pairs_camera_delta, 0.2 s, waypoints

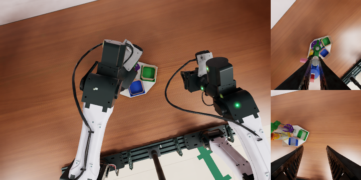R 206 -68 691, -26 -42 87, 96 -24 17, 60. L -34 -80 643, 21 -30 93, 84 54 -1, 19. Camera 888, 0 -4 -100

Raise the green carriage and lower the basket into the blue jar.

R: position x=+0 y=+0 z=+0 rotation rx=+0.2 ry=-0.1 rz=+0.4 grip=+1 | L: position x=+4 y=-8 z=-36 rotation rx=+4.4 ry=+1.5 rz=-0.4 grip=-3
